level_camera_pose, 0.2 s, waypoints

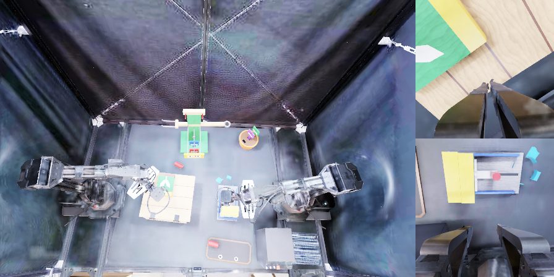R 221 1060 191, 6 100 7, 6 -7 100, 33. L -216 1090 254, 5 100 -4, -62 0 -79, 0. Camera 1229, 5 91 42, 100 -5 0
R555765298506600507506493600033 L446772314505600496438500421000

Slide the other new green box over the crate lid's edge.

R555765298506600507506493600034 L447772313505600496437500422000
